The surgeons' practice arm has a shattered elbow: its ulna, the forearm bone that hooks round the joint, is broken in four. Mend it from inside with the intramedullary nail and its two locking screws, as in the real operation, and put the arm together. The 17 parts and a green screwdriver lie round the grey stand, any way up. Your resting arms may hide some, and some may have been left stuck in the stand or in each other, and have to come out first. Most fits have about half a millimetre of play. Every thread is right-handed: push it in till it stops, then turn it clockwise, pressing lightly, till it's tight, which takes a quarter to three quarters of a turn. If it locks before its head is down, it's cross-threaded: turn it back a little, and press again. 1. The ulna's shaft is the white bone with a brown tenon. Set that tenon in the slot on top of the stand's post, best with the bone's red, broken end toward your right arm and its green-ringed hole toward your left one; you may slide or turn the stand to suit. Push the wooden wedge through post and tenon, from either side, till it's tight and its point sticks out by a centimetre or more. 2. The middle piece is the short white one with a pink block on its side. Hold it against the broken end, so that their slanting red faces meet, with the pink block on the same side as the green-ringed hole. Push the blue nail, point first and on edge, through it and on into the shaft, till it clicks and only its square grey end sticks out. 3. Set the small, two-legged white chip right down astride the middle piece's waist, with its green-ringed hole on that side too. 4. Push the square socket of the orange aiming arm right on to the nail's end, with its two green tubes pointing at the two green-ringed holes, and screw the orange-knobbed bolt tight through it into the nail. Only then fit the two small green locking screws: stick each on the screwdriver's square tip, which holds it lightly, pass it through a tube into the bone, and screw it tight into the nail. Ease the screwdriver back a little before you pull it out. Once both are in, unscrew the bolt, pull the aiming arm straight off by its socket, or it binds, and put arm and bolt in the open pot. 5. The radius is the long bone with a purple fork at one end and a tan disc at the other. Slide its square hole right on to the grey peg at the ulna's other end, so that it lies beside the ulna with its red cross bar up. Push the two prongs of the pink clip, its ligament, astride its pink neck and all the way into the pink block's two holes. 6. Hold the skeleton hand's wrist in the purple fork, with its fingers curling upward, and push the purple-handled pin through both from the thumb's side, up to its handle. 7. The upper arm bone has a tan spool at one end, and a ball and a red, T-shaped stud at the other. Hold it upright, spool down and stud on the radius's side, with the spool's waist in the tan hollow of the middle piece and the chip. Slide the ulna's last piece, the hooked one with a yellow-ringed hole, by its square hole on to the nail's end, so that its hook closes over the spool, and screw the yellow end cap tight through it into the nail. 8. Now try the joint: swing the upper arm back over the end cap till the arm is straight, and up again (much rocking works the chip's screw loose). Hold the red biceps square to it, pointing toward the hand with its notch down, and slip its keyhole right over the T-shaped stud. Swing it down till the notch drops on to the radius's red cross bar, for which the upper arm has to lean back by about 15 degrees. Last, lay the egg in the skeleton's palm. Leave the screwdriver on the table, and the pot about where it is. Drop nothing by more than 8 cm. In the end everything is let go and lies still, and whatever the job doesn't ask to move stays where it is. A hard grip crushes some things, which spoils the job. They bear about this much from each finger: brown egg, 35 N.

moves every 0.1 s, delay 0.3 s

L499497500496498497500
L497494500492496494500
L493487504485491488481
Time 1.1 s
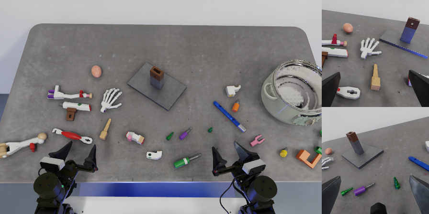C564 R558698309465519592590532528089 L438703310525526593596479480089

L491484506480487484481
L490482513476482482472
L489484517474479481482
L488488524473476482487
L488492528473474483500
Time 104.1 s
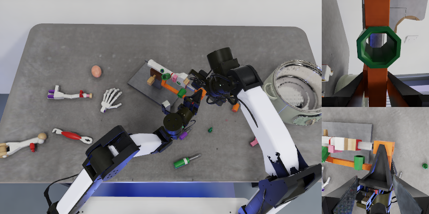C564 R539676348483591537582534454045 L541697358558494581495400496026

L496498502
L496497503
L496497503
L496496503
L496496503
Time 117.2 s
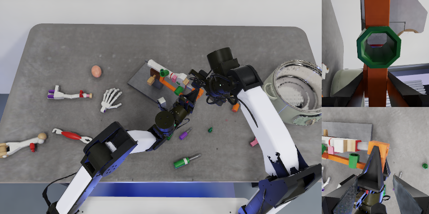C564 R539676348483591537582534454045 L539697359565488575491401491026

L493500506500496500490
L493500506500496500490
L494500506500497500490
L494500506500496500490
L494500506500496500490
L494500506500497500490
L493500506500496500490
L495500505500495499490
L497500504501493498490
L498499503501491498490
L499499502501489498490
L499499502501492498490
L499500502501495498490
L498500501500497499490
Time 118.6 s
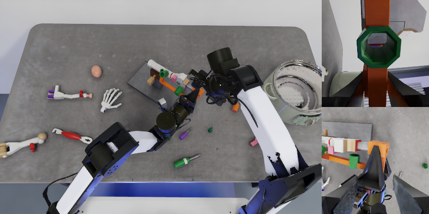C564 R539676348483591537582534454045 L539697359562487577491401490026

L498500501
hold
L498500501
L499500501
L499500502
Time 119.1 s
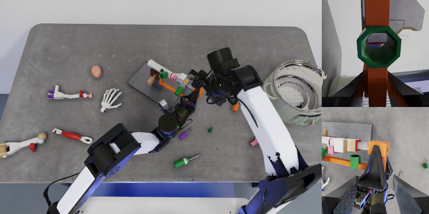C564 R539676348483591537582534454045 L539697359559486579490401489026

L499500502
hold
hold
hold
hold
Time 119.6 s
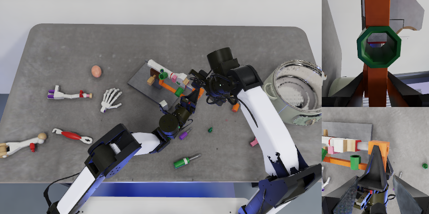C564 R539676348483591537582534454045 L539697359558486580490401490026

L498500502
L497500502
L496500503
L495500504
L495500504
L494500505501499499490
L494500505
L494500504
L495500505
L495500505
L494500505
L495500505
L495500505
L494500505
L495500505
L495500505
L494500505
L495500505
L495500505
L494500505
L493500506
L491500507
L490500508
L489500509
L489500509
L490500508
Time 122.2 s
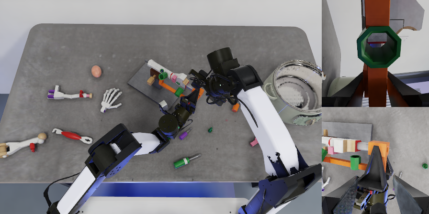C564 R539676348483591537582534454045 L539697359558485580489401489026

L491500507
L493500506
L493500506
L493500506
L493500506
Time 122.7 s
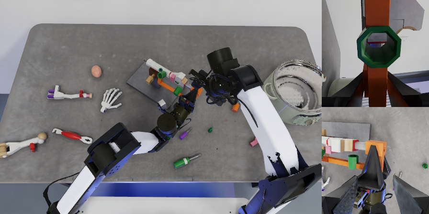C564 R539676348483591537582534454045 L538697360558484580489401488026

L493500506
L493500506
L493500506
L493501506
L493501506
L493500506
L493500506
R497501508500498501500 L494500505
R494502516501496503500 L495500505
R491504527503494505480 L496500504
R489504535505492506480 L497500503499499499490
R488503536505492506487 L497500502
R489504536506491506482 L498499502500500499490
R490505537506491507484 L498499501
R491506539507490507491 L498499501
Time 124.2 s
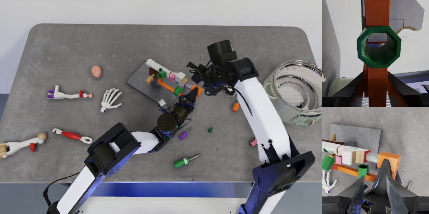C564 R536679358475589538583540460026 L538697360558484580489401488026

R493504527505493505500
R492508525504494506492
R491512528504495507492
R491518533504495508500
R489524529501497508500
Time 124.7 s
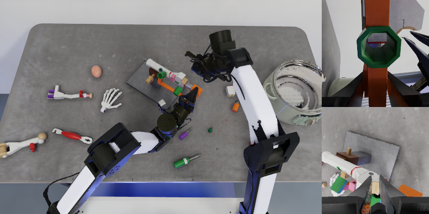C564 R534683374464584541582549472004 L538697360558484580489401489026

R486526525499499510500
R485529522497500510500
R489518515499501507500
R490519513498501507500
R489523514497502509500
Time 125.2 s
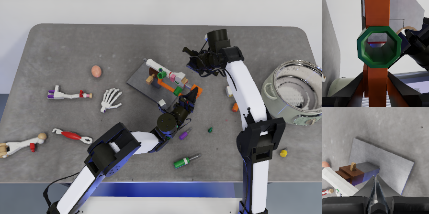C564 R530694386452579539577559475000 L538697360558484580489401489026

R487535515495502510500
R491525510496501507500
R491524505497501507500
R491528502497501507500
R493527502497501506500
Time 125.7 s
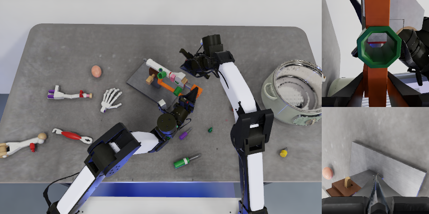C564 R525707392445575537569566469000 L538697360558484580489401489026

R494526495498501504500
R496523490
R496517492
R494512497
R494511499
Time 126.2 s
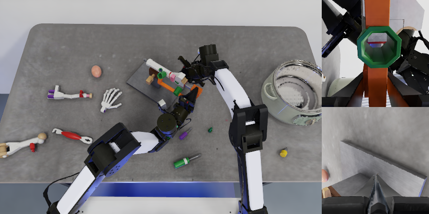C564 R523720391441573534564568464000 L538697360558484580489401489026

R495513498
R496509499
R496508500
R496509501
R496512500
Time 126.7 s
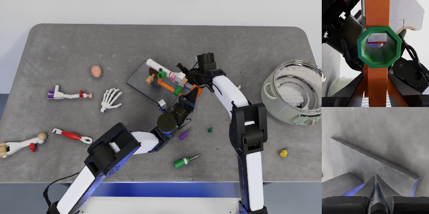C564 R522726388440572535563569465000 L538697360558484580489401489026

R497510500
R498509500
R498509500
R498509500
R498507499
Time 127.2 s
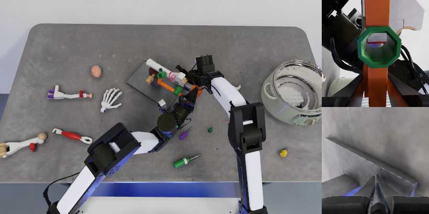C564 R521729389440572535563570465000 L538697360558484580489401489026

R499507498
R499507498
R499507498
R499506498
R499506498
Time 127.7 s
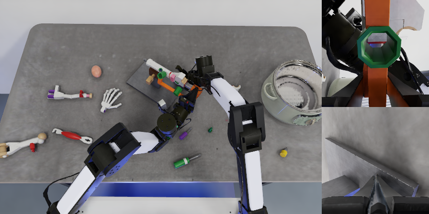C564 R521729389439571536562571466000 L538697360558484580489401489026

R499506498
R499506498
R500505498
R500505498
R500505498
R501504498
R501504498
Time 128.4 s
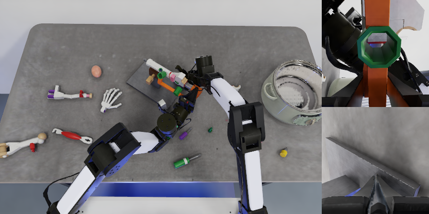C564 R521729389439570536562571467000 L538697360558484580489401488026

R501504498
R501504498
R501503499
R501503499
R501503498
R501503498
R501503499
R501503499
R501503498 L498499501
R501503498 L498499501
R501503499 L496499502
R501504499 L495499503
R501503498 L494500504
R501503499 L493500505
R501503499 L491499506
R501503499 L490499507
R501503498 L489500509
R501503498 L488500510
R501503499 L487500510
R501503499 L485500511
R501503498 L484500512
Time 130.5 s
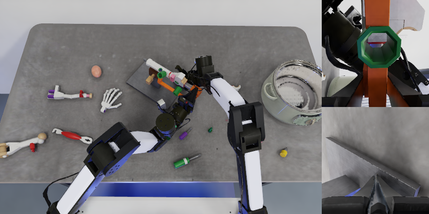C564 R521729389439570536562571467000 L538697360560484578488401488026

R502503498 L484500513500497499490
R502503498 L483500514500496499490
R502503498 L482499515500496499490
R502503498 L482499515499495499490
R502503498 L482500515499494499490
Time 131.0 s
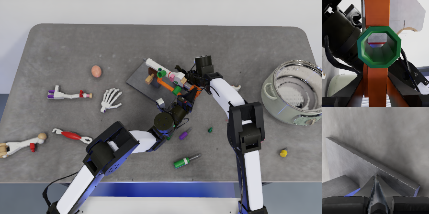C564 R520729389439570536562571467000 L537697360562483577488401488026

R502503498 L481500515499494499490
R502503498 L481500515499494499490
R502503498 L482500515499494499490
R502502498 L482499516499493499490
R502503498 L482500516499493499490
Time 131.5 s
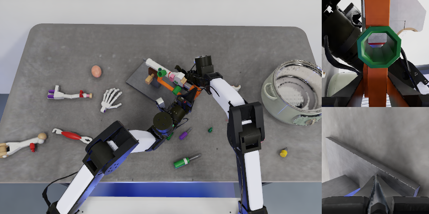C564 R520729389439570536562571467000 L537697360563483575488401488026

R502503498 L482500516499493499490
R502503498 L482500516499493499490
R502502498 L482500516499493499490
R502502498 L482500516499493499490
R502503498 L482500516499493499490
R502503498 L481500516499493499490
R502503498 L482499516499493499490
R502503498 L482500516499493499490
R502503498 L500500500500500500490
R502503498
R502503498 L498500502
R502502498 L498500502
R502502498 L499500501500497499490
R502503498 L499499501499494499490
R502503498 L499499501500495499490
R502503498
R502503498
R502503498
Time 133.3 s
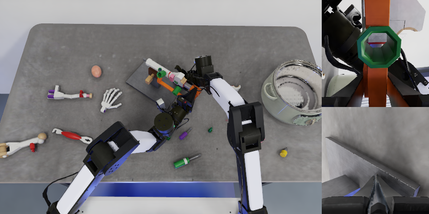C564 R520729389439570536562571467000 L537697360561483578488401488026

R502502498
R502502498
R502503498
R502503498
R502503498
R502502498
R502502498
R502503498
R502503498
R502503498 L498499501
R502503498 L498499502
R502503498 L497499502
R502503498 L495499503
R502502498 L494500504
R502502498 L493500505
R502503498 L492499506
R502503498 L490500507
R502503498 L489500508
R502502498 L488500509
R502502498 L486500511499497500490
R502503498 L485500512499496500490
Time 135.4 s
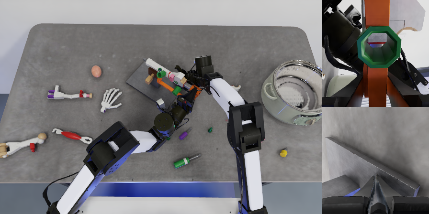C564 R520729389439570536562571467000 L537697360561483577487402488026

R502503498 L484500513499496500490
R502503498 L483500514499496499490
R502502498 L481500515499495499490
R502503498 L480500515499494499490
R502503498 L480500516499494499490
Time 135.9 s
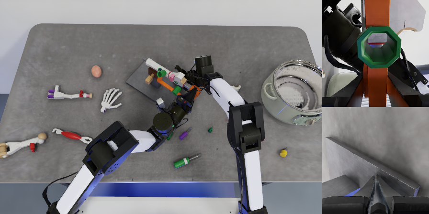C564 R520729389439570536562571467000 L537697360563483576488401488026

R502502498 L480500517499494499490
R503502499 L480500516499493500490
R502503499 L480500516499493500490
R502502498 L480500517499492499490
R502502498 L481500517499492499490
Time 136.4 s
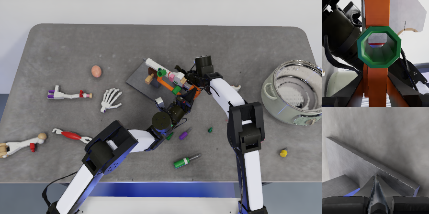C564 R520729389439570536562571467000 L537697360565483574487402488026

R502502499 L481500517499492499490
R502502499 L480500517499492499490
R502502499 L480500517499492499490
R502502499 L481500517499492499490
R502502499 L481500517499492499490
R502502499 L480500517499492499490
R502502499 L480500517499492499490
R502502499 L481500517499492499490
R502503499 L480500517499492499490
R502502499 L500500500500500500490
R502502499
R502503499 L498500502
R502502499 L498500502
R502502499 L497500502
R502502499 L496500503
R502502499 L495500504
R502502499 L493500505
R502502499 L493500506
R502502499 L492500506
R502502499 L492500506
R502503499 L492500506
R502502499 L492500506
R502502499 L492500506
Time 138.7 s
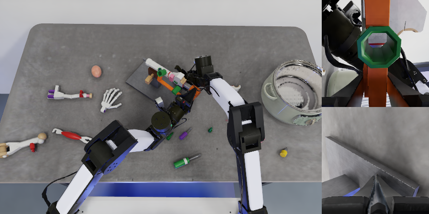C564 R520729389439570536562571467000 L536697359566483574487401488026

R502502499 L492500506
R502502499 L492500506
R502503499 L492500506
R502502499 L492500506
R502502499 L492500507
R502502499 L492500506
R502502499 L492500506
R502503499 L492500506
R502502499 L492500506
R502502499 L493500506
R502502499 L494500505499497500490
R502502499 L496500504499495500490
R502502499 L497500503499493499490
R502502499 L498500503499492499490
R502502499 L498500502499494500490
R502502499 L498500501500497500490
R502502499 L498500502
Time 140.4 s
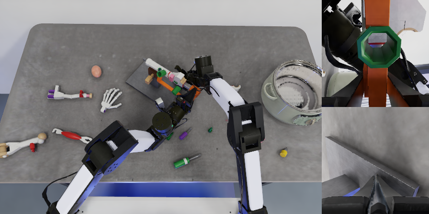C564 R520729389439570536562571467000 L537697360563483576487401489026

R502502499 L498500501
R502502499 L498500501
R502502499 L498500501
R502503499 L498500501
R502502499 L498500501
R502502499 L498500501
R502502499 L498500502
R502502499 L498500501
R502502499 L498500501
R502502499 L498500501
R502502499 L498500501
R502502499 L498500502499498501490
R502502499 L498500502
R502502499 L498501502498499502490
R502502499 L497500502497499503490
R502502499 L497501502496499503490
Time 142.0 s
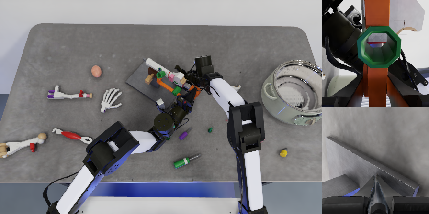C564 R520729389439570536562571467000 L537697360561484578488401489026

R502502499 L497501502496499502490
R502502499 L497500502498499500490
R502502499 L497500502500499499490
R502502499 L496500502502499498490
R502502499 L496500502504499497490
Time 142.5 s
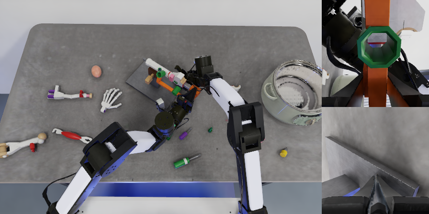C564 R520729389439570536562571467000 L536697360561488578491401492026

R502502499 L496499502505499496490
R502502499 L496499502505500496490
R502502499 L496499502504500497490
R502502499 L496499502504499498490
R502502499 L496499503
